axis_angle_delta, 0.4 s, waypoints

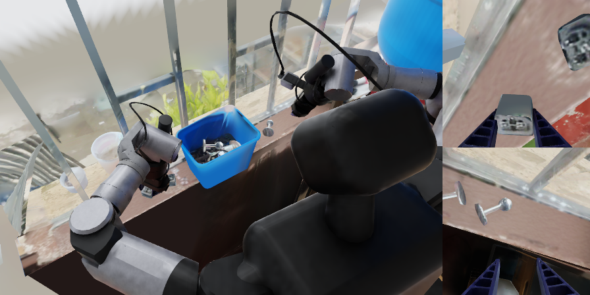R 475 -289 154, 52 0 -85, 42 -87 26, 39. L 472 256 27, 19 16 -97, -71 -66 -25, 36. Camera -90 274 884, 56 -28 -78, -45 -89 0

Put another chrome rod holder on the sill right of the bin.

right position: -0.3 7.5 2.8; rotation: 0.48 0.04 -0.88 10.4; gripper: 3.3
left position: 0.0 0.0 0.0; rotation: 0.28 0.90 -0.34 0.1; gripper: 5.7
